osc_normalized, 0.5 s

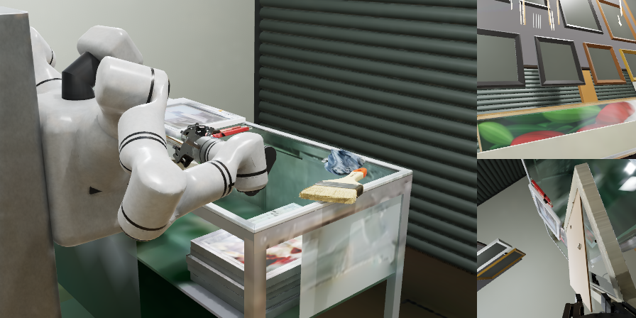R 180 -79 130, 25 96 -14, -57 3 -82, 30. L 212 124 93, 83 -41 37, -37 -91 -16, 0. Camera -479 -1073 494, 60 73 -32, 77 -63 0

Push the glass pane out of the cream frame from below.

[0.013, 0.044, -0.008, 0.000, 0.000, 0.000, 0.04, 0.000, 0.000, 0.000, 0.000, 0.000, 0.000, 1.00]
